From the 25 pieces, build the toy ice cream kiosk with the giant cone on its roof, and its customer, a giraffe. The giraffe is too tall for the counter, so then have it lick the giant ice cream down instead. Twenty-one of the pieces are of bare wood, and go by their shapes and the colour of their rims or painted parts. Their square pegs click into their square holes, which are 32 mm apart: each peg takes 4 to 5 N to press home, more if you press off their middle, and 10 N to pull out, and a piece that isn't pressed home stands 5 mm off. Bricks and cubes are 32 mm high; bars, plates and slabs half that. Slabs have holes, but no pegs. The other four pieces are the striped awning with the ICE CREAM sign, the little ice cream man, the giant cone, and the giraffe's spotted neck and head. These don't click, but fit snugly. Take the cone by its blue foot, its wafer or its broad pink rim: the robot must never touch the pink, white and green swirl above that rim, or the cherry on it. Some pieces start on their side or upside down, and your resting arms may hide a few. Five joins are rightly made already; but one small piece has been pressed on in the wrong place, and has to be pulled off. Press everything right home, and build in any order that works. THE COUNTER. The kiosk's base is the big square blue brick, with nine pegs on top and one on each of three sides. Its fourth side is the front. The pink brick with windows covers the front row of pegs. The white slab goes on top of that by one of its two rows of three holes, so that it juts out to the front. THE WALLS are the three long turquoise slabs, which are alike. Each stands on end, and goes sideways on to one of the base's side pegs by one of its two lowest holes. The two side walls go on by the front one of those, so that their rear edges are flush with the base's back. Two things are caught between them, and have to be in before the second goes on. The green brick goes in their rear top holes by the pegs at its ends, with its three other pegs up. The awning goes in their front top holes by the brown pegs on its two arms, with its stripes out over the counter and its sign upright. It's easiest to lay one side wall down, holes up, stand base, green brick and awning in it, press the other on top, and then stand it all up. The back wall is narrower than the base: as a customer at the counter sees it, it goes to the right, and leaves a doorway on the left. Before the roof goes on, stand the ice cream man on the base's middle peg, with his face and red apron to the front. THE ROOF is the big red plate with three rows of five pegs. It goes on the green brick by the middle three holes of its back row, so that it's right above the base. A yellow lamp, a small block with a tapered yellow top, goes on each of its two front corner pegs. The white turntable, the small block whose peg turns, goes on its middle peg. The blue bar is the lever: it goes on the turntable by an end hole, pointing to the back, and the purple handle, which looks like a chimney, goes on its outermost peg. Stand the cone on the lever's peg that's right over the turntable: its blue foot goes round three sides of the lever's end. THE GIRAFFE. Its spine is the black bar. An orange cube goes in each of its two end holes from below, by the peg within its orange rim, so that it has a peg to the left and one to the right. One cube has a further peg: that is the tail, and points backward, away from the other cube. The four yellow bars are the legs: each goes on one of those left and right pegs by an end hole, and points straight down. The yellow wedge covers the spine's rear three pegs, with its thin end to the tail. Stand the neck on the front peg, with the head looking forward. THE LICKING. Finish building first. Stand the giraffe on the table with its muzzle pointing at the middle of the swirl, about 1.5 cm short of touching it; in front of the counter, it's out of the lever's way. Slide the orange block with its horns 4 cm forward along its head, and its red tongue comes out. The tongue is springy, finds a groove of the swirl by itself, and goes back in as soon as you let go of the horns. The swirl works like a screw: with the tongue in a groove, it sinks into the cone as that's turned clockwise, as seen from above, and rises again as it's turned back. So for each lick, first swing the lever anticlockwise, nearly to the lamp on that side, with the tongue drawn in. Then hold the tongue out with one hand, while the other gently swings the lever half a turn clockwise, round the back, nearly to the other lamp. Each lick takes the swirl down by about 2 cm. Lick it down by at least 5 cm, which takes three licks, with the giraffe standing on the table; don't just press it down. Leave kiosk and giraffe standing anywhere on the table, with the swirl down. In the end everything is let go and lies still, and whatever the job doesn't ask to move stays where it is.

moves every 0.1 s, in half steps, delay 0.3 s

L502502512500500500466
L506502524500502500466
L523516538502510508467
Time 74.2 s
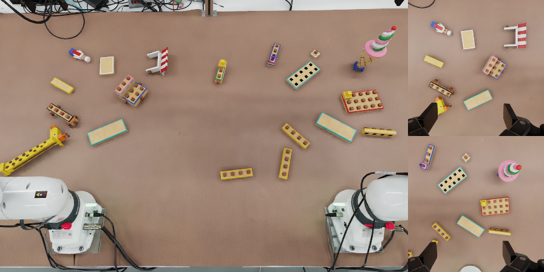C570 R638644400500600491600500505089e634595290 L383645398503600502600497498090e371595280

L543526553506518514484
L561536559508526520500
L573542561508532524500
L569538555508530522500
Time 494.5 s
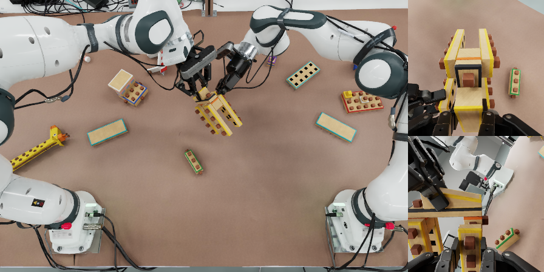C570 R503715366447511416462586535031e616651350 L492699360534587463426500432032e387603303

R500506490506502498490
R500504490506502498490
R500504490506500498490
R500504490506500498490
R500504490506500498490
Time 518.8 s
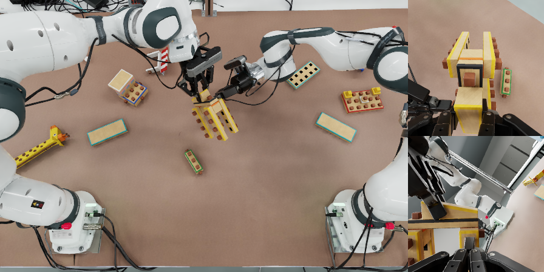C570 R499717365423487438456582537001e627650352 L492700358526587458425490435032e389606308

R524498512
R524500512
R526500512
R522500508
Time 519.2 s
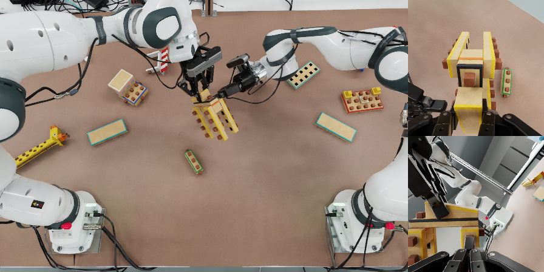C570 R501717367422486439456582537001e628650352 L492700358526587458425490435032e389606308

R516500502
R512500500
R510500498
R510500498
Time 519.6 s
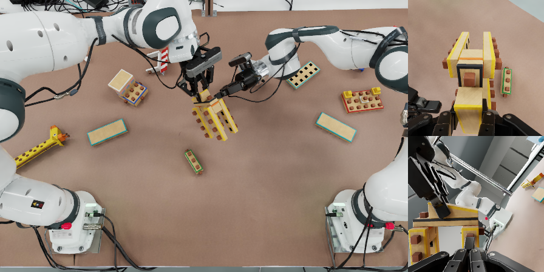C570 R503717369422486439456582537001e629651352 L492700358526587458424491435032e389606308

R510500498
R510500498
R510498498
R508498500
R506500500
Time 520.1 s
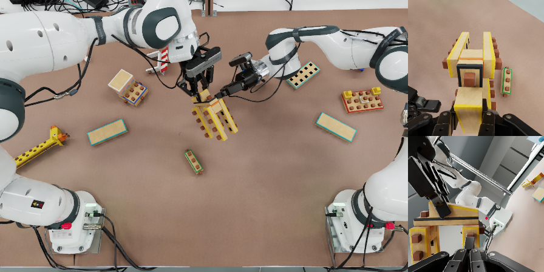C570 R504717369422486439456581537001e629651352 L492700358526587458424491435032e389606308

hold
hold
hold
R512500506 L492492504500496502490
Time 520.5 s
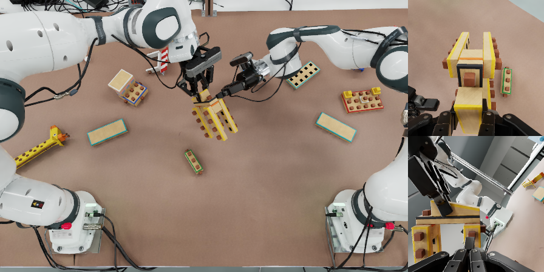C570 R505717369423486438455581537001e630651352 L492700359526587458424491435032e389606308

R524502512 L482484506498492506490
R534502521500498492500 L462468513498484510490
R542500525498496484500 L444456517496476516490
R546498527498494472500 L426448521494468522490
R550494527499490462500 L416446527494462526490
R542490519501492464500 L428456523494466522490
R546488519501492458500 L428462529494464524490
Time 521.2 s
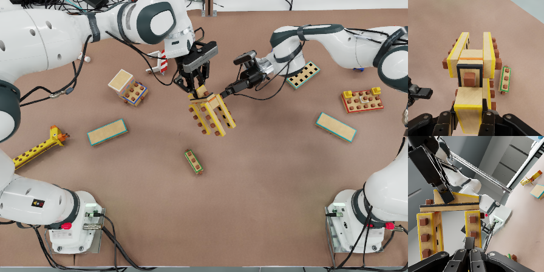C570 R510719372423489437458583536001e631650352 L486695362526588460430488429032e387604306

R552490519501492454500 L427466533492462526490
R544494513501494462500 L440476527492468522490
R548494517503494460500 L435476537494466524490
R552494519503496456500 L429474545494464526490
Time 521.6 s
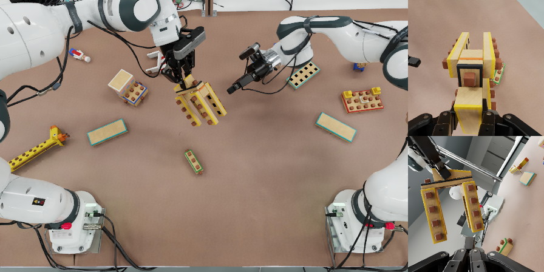C570 R518718376425502434473590534001e632644350 L476689366524589462445480419032e384602302

R542496515503496462500 L439476541494470524490
R544492519505498460500 L429476547496468526490
R548492521505498456500 L423476551496464528490
R538494517505500462500 L431480545496470526490
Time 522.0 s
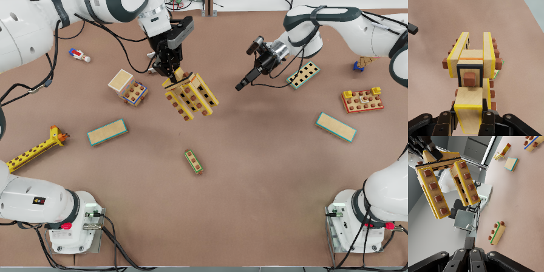C570 R526718380428515432488594534001e632638347 L467686371524590462461473412032e383601300

R542492521505500460500 L423480545496468526490
R548492523507502458500 L417480547496466528490
R542492519505502462500 L425482541496470526490
R546490523507504462500 L417482543496468528490
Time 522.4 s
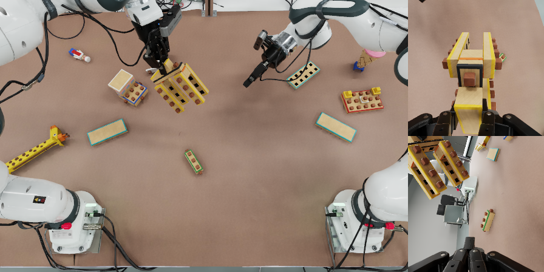C570 R533718383432529432505594535001e632633344 L458683376522590464478468408032e381601300

R548488523509504460500 L411482545494464530490
R542490521509504464500 L419486539496468528490
R544488523509506462500 L413486541496466528490
R548488525511508460500 L407488539496464528490
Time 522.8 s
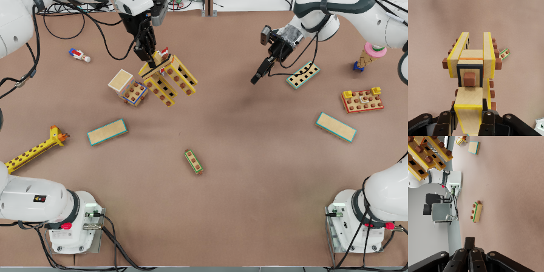C570 R541719387438542434522590537001e631628341 L448681381520591464496465407032e379601301

R542490523511508464500 L415490535496468526490
R544488527513510462500 L409490535494468526490
R548490529513512460500 L403492532494466528490
R542492527513512464500 L411492531494468528490
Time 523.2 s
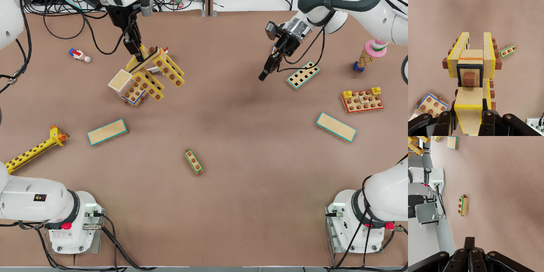C570 R549718390445554437538584539001e630624338 L437680386518592465514463408032e378601301

R544490527515514464500 L405496530494466528490
R548490529517516464500 L402498528494464530490
R542492525517514468500 L410498527496468528490
R546490523519516466500 L406500524494466528490
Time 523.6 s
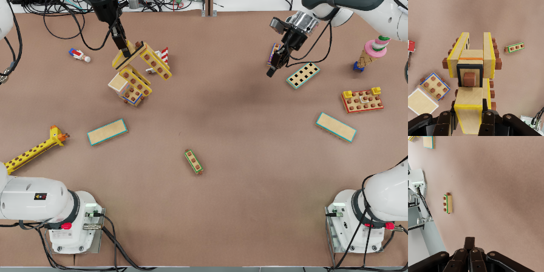C570 R556718394453566441553574540001e629620334 L425680390516592465532462413032e376601302

R550492521521516464500 L400502522494464528490
R546492519519516468500 L408502519494468528490
R548488519521518468500 L402504518494466528490
R554488521523518468500 L398508514494464530490
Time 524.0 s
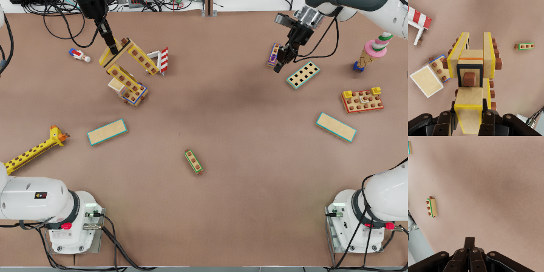C570 R564718400461577449567562541001e628617331 L413680392513593465549463421032e374601302

R548488519520518470500 L408508513494468528490
R550486519522518470500 L404514508494466528490
R554486521524520470500 L400520506492464530490
R548488519522518474500 L408522503492468528490
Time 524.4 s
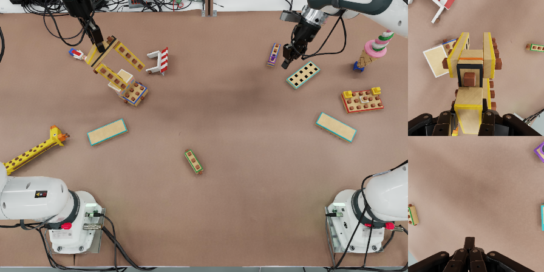C570 R572718404470586458578547541001e627613326 L401681394511593465564467431032e372601303

R552486519524520474500 L404526500492466528490
R556486521526520474500 L402530498492464530490
R548486517524520476500 L410528499492468528490
R550484517526520478500 L408534501492466530490
